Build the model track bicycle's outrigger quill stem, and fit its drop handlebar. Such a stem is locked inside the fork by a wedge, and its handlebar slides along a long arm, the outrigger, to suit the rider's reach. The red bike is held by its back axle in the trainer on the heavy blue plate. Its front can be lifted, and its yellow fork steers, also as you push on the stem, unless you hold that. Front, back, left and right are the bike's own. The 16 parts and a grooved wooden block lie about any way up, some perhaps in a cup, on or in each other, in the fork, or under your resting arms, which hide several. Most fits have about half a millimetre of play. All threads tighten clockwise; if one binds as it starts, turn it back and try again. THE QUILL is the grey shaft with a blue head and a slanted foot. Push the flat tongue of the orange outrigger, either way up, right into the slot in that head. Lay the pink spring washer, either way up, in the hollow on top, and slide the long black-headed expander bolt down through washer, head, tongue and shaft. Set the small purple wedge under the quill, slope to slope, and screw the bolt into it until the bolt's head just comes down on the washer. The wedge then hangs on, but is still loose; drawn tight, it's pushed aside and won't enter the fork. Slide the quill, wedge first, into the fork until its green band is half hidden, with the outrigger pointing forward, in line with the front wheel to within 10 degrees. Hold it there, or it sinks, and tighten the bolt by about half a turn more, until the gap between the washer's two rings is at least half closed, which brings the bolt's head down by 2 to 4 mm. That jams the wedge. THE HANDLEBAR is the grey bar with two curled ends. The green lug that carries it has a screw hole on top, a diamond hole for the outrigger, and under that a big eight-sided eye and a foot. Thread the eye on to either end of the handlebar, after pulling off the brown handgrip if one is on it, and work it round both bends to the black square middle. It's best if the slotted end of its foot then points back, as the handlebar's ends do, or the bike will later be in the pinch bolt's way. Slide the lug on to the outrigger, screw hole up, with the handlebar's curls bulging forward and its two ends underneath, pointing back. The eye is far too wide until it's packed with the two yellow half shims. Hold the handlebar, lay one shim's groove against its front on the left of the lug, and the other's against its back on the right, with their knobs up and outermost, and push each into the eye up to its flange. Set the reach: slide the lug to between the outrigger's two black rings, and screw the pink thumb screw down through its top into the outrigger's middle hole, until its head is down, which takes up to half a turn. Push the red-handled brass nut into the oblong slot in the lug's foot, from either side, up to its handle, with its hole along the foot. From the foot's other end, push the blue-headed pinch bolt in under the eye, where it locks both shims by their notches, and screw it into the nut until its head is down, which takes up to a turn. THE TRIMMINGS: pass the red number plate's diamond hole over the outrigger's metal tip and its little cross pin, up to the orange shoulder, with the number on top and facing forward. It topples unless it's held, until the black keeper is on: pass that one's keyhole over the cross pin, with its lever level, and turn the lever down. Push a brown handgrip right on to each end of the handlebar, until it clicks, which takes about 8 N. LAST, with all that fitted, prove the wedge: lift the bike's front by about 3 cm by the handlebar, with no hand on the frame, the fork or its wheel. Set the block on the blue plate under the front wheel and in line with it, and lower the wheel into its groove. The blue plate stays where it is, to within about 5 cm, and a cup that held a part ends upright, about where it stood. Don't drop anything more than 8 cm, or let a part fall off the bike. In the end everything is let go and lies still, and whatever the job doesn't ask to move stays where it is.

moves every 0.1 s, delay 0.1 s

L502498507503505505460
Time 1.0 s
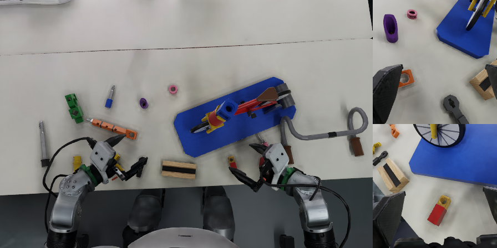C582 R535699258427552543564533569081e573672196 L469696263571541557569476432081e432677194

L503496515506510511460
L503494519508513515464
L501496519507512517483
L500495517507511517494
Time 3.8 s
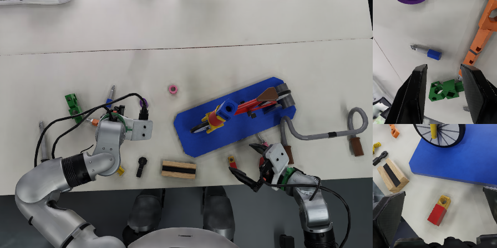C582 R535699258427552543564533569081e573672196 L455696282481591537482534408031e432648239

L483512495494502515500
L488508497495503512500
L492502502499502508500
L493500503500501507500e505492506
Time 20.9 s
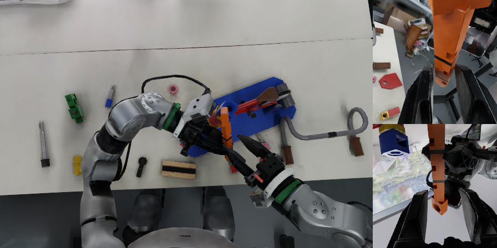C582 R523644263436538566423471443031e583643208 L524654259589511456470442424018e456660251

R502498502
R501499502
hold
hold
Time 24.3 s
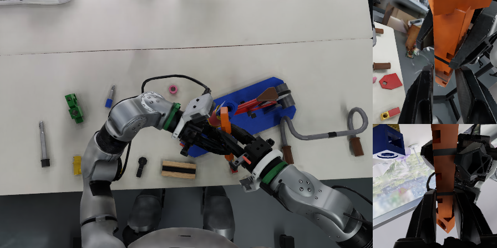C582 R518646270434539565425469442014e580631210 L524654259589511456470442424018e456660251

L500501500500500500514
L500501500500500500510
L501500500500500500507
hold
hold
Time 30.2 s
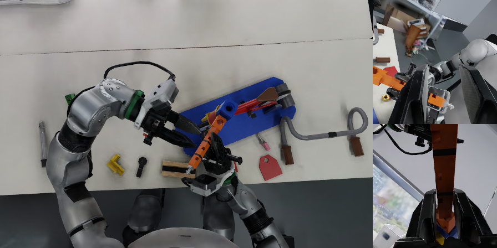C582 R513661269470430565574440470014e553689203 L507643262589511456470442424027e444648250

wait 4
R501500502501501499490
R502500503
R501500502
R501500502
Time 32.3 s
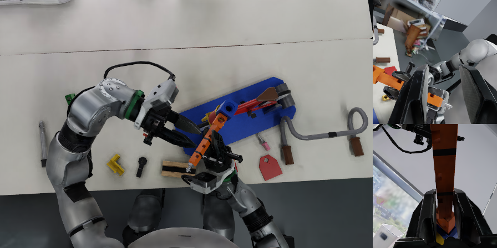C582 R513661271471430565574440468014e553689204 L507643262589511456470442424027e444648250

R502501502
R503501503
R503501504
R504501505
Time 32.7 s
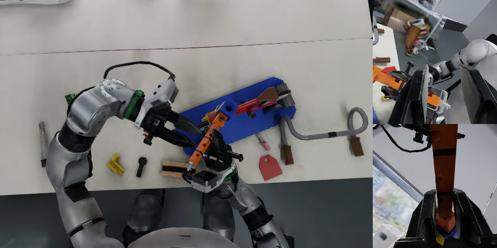C582 R514661271471429565574441468014e553689205 L507643262589511456470442424027e444648250

R505502506
R506502507
R505502506
R505502506
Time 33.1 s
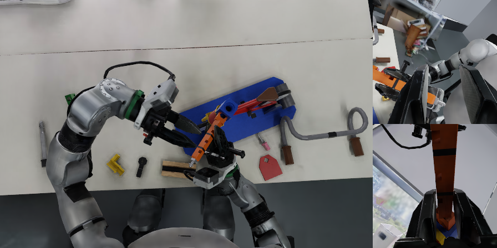C582 R515661273471429564574441468014e553688207 L507643262589511456470442424027e444648250

R505502507
R506502508
R500500500500500500490
R500500500
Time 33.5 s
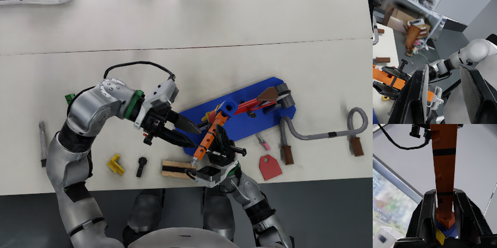C582 R515661274471428563575442469014e554688208 L507643262589511456470442424027e444648250

hold
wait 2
R499498500
R499498502
R501498503
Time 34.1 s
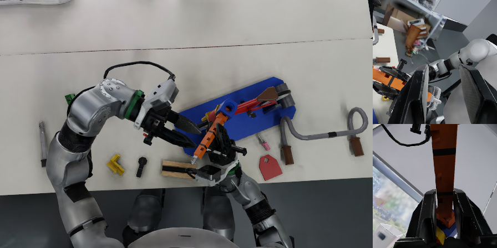C582 R516661274471429564574441468014e554688208 L507643262589511456470442424027e444648250

R503499503
R504501503
R505502504
R505504505
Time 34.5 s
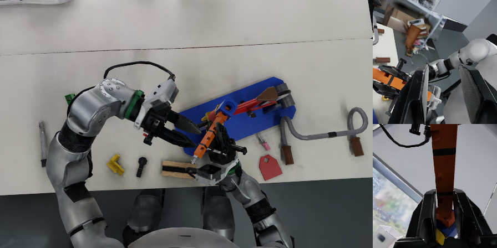C582 R516661275471428563575442468014e554688209 L507643262589511456470442424027e444648250

R505504505
R504504506
R503503506
R503502507
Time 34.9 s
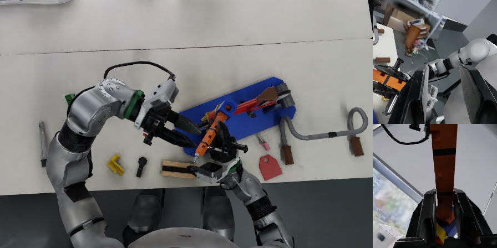C582 R517662276471428563575442468014e554688210 L507643262589511456470442424027e444648250

R502502508
R503501508
R503500507
R504499506
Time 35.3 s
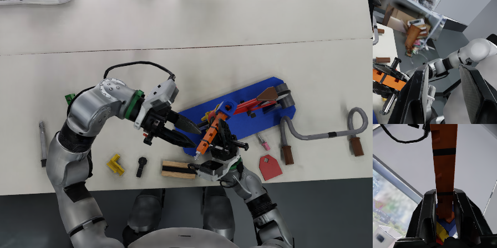C582 R517662277471427562576443468014e554688211 L507643262589511456470442424027e444648250

R505499505
R504500505
R504501504
R504501504
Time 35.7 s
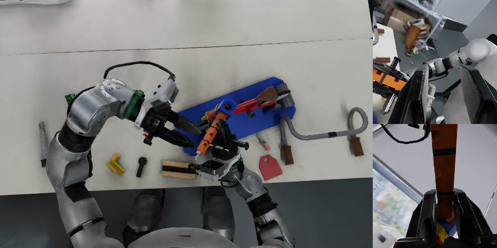C582 R517662277470428562576443469014e555687211 L507643262589511456470442424027e444648250

R503501504
R504501505
R504501505
R500500500500500500490
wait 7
R500500500
R500500498
R500500500
hold
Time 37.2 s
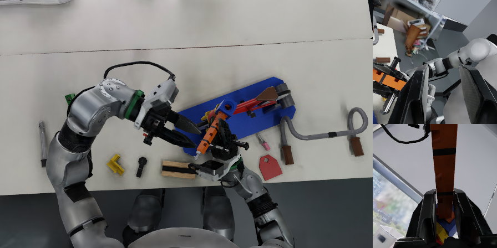C582 R517662277470428562576442469014e555687211 L507643262589511456470442424027e444648250

hold
hold
R501501499
hold
R500501498
R500501498
R500500500
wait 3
R499500501499505500490
R498500502498510499490
R498500503497513498490
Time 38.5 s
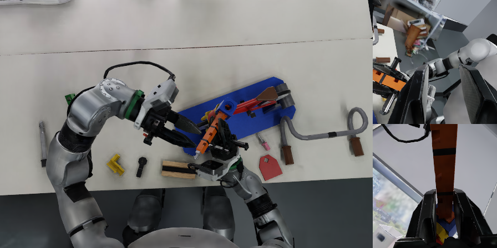C582 R517662277473428564575442467014e554688211 L507643262589511456470442424027e444648250

R498500504497514497490
R498500504496514497490
R499500504496514498490
R499500502498509498490
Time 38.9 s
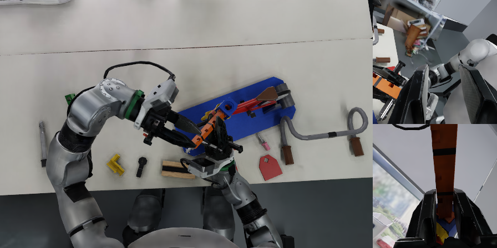C582 R516662279482431570568440458014e549690208 L507643262589511456470442424027e444648250

R500500501499505498490
hold
hold
hold
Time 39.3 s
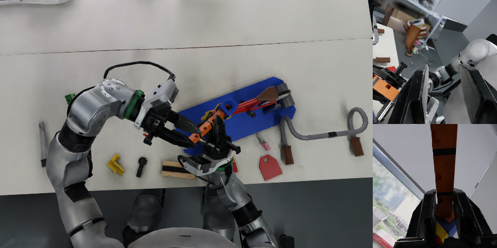C582 R516661279485432572564438455014e546691207 L507643262589511456470442424027e444648250

hold
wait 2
R500501499500500500514
R499502499500500500512
R499501499500500500508
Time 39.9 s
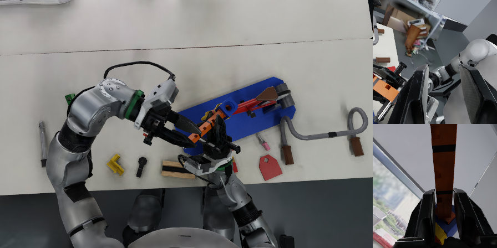C582 R516662279486432572563438454019e546691207 L507643263589511456470442424027e444648250

R498500498
R498500498
R498500498
R498500499
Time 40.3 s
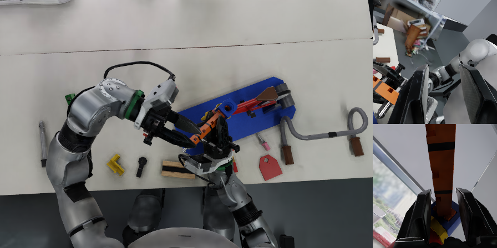C582 R517662279486433573563438454024e546691207 L507643262589511456470442424027e444648250

hold
hold
hold
R500503496 L500496512501493499521
R501506493 L501491525503486499521
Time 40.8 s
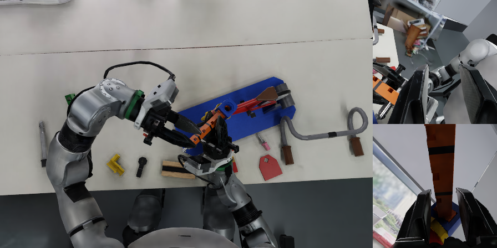C582 R516662279486432572564438454024e546691206 L507643263590511457471442424032e444647250

R502512488 L498488534504480498511
R503515484 L495488535503479499500
R510510485 L490494532502479501500
R516502488502500499500 L486498530501479502500
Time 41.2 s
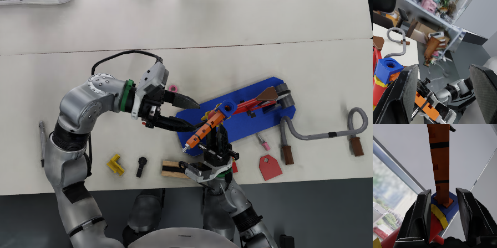C582 R517666275486433573564438455024e548690203 L507640274597513479489446417048e444646250

R525493488503500499500 L482504525501480505500
R531489488504501499500 L480510522500481507500
R535484489504500497500 L480514515501484509500
R537480491505499495500 L482516509501487510500
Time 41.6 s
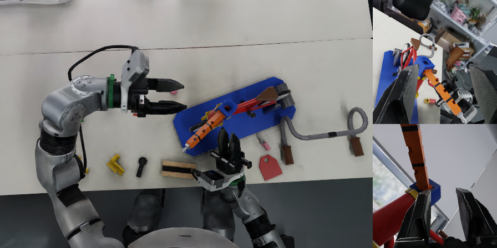C582 R525665270483432571562437453024e555687199 L500643284598520504514447416048e440646247

R533481493504498495500 L486514504501490509500
R530485508501500495500 L488514502501491510500
R529488522498503495500 L488516502501492511500
R529492528496504495500 L488516501501492511500
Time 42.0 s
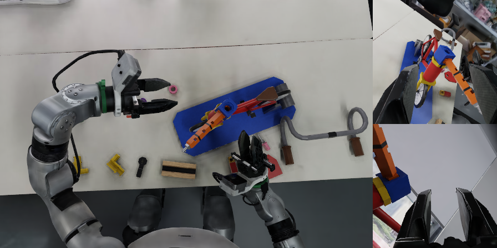C582 R535660270476431568558434453024e564682197 L495648286593532517532452419048e437647245

R529498506498505499500 L488518501501492512500
R528501483502504503500 L488520501501492513500
R522500476504503504500 L490516501501493511500e492496492
R523501488501501508500 L491518503502492513500e493495493
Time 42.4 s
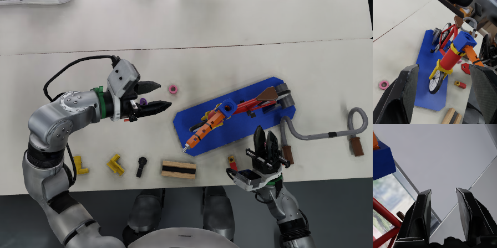C582 R543661270479433571556432452024e567679197 L490654287585545527547459422048e435647243

R527506500496499512500 L493523505503491515500
R523506504495499510500 L498525509504491516500
R515502503497500505500 L499524513506489516500
R508499501 L505524519506487515500
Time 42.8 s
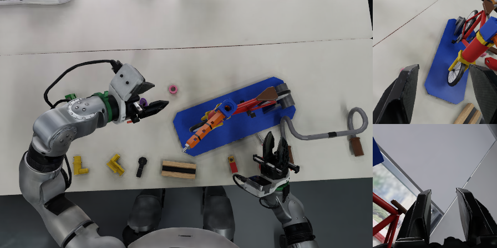C582 R549662268485433572564438455024e568678196 L488661290572558539562473426048e434647242

R506499501 L509524523507485513500
R506499501 L511526527505482510500
R506498501 L511527528505480508500
R505498501 L507532524502479506500
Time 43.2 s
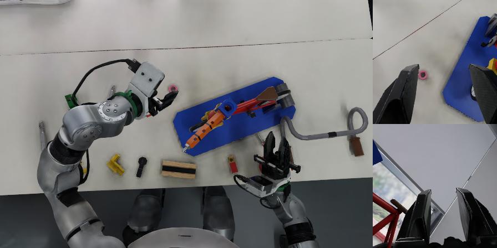C582 R550662269485433572565438456024e569678196 L492670297554564554577489437048e440652246

R503499501 L503535521500478505500
L499536515499477504500
L496537512499477504500
L493537506498477505500
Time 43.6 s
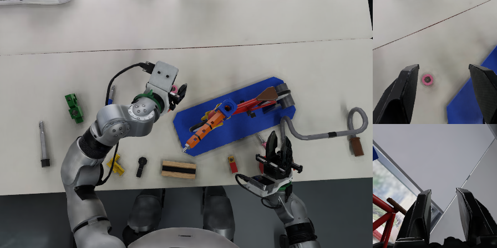C582 R550662269486433572564438455024e569677196 L495683303535567565591492458048e447660248

L492537503498478505500
L491534498498480505500
L490529496499483505500e513524489
L492522495500486504500e512520490
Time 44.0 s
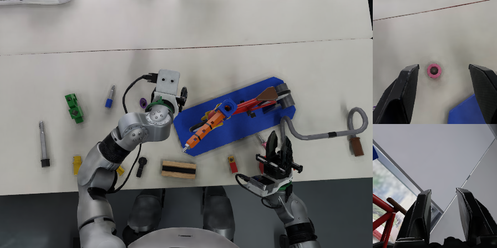C582 R551662269486433573564438455024e569677196 L492698302512572568599497485048e453669245

L495513498501491502500
L496508498501493502500
L499509496500495502500
L501510494500496502500
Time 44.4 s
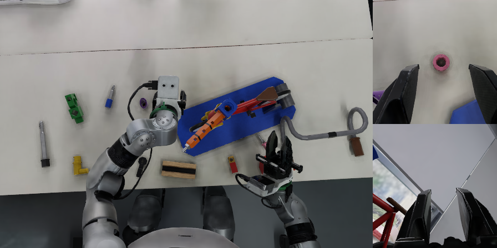C582 R551662269486433573564438455024e569677196 L491702301505573568600499494048e456673243

L501509494500497502500
L502508494500498501500
L502507494501498501500
L503507495501498501500
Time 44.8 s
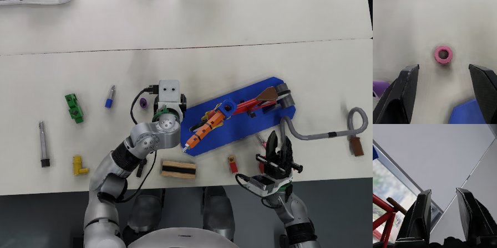C582 R551662269486433573564438455024e569677196 L490705300501574568600500499048e457675242

L503506495501498501500
L503503497
L502502497
L503501498
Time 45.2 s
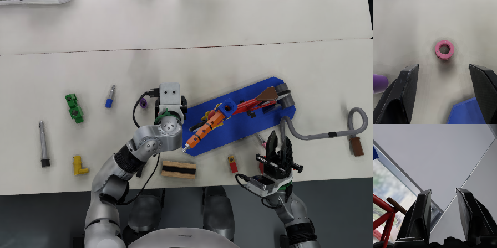C582 R551662269486433573564438455024e569677196 L490706299498574568600500502048e457677241

L503501498
L503501498
L502501498
L502500499
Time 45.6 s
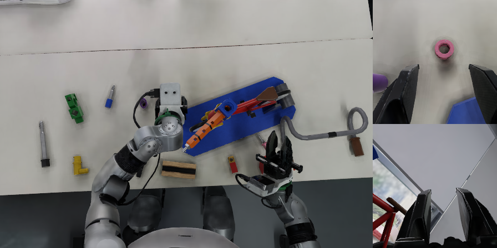C582 R551662269486433573564438455024e569677196 L491707298498573568600501502048e458677241

L502499499
hold
hold
hold
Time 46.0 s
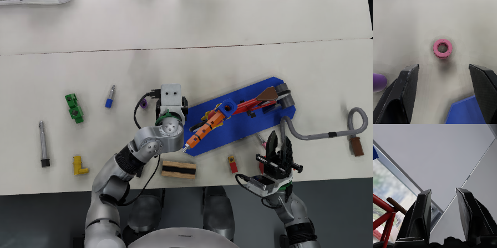C582 R551662269486433573564438455024e569677196 L491706298498573568600501501048e458677240

hold
L500506506501500500500
L500510511502501500500
L499512514502500500500
L499508512503500500500
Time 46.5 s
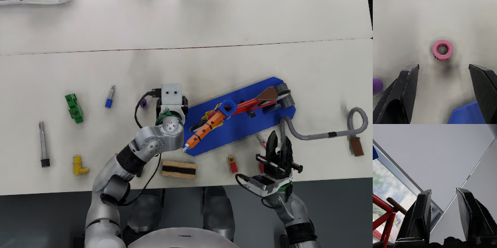C582 R551662269486433573564438455024e569677196 L491709300498572569600501501048e458677241

L499506510
L499504509
L499505509
L499504508
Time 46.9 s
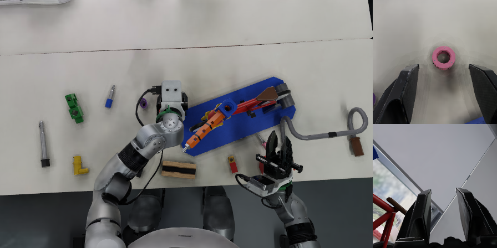C582 R551662269486433573564438455024e569677196 L491712303499571570600501501048e459677241

L499504507
L499504507
L500502506
L499501504
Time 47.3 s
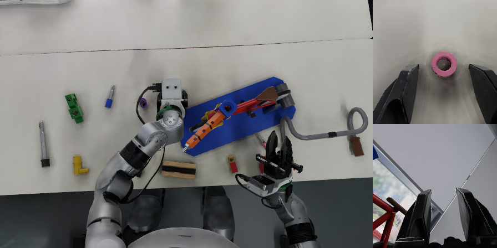C582 R551662269486433573564438455024e569677196 L491713305499571571600501501048e460676242

L499501501
hold
hold
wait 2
L499501500499500500460
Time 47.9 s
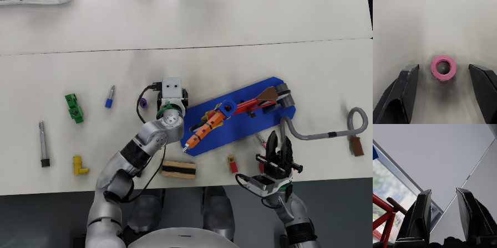C582 R551662269486433573564438455024e569677196 L491713306499571571600500501048e461676242

L499501500499500500460
L499501500499500500467
L499501500500500500478
L499500500500500500478
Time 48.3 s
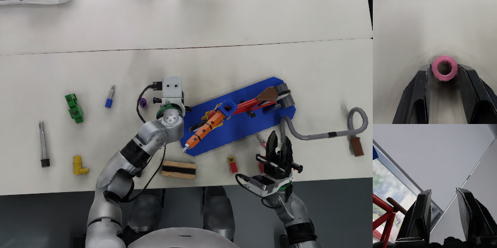C582 R551662269486433573564438455024e569677196 L491713306500571571600500500023e460676242

L499500500500500500478
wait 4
L500491500
L500481500
L503467506503504496490
L508455513507508492490
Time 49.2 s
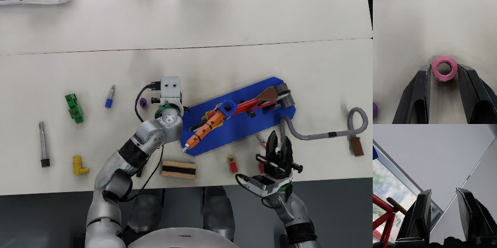C582 R551662269486433573564438455024e569677196 L490711305498571570600502500023e459675243

L511451517510512490490
L513451517511515489490
L513449516512517489490
L513447513512518489490
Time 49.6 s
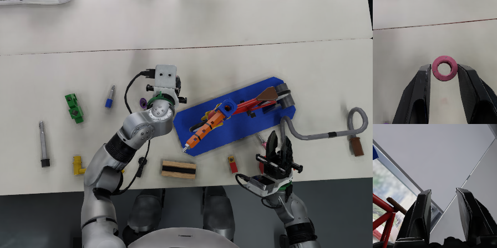C582 R551662269486433573564438455024e569677196 L491696311514563576599494487023e454669246

L514446509512519490490
L514446506512519491490
L515446503512519492490
L516447501511520493490
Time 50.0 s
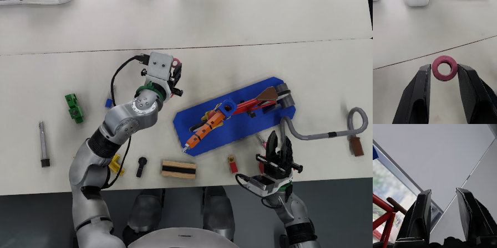C582 R551662269486433573564438455024e569677196 L495680314537551577592488464023e449662248

L520451500510521494490
L523455501508521496490
L523466505502519501490
L521476508496517506490
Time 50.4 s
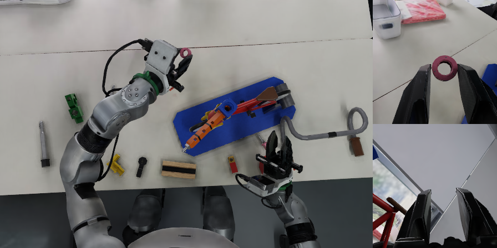C582 R551662269486433573564438455024e569677196 L502664314559541569579487440023e448654250

L510473494492516507490
L500468478491517505490
L504473467491518505490
L515480464492519505490
